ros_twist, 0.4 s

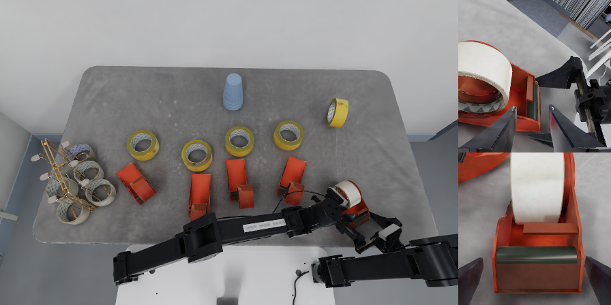R 160 -453 29, 78 41 -46, 46 -89 -1, 86. L 170 -381 105, 22 -87 -44, -80 -42 43, 27. Camera 0 1 907, 42 -1 -91, 1 -100 1

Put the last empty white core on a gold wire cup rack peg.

right_twist: {linear: {x: -0.003, y: -0.003, z: -0.005}, angular: {x: 0.11, y: -0.21, z: 0.01}}
right_gripper: {position: 0.088}
left_twist: {linear: {x: 0.024, y: 0.026, z: -0.028}, angular: {x: 0.00, y: 0.01, z: -0.01}}
left_gripper: {position: 0.027}
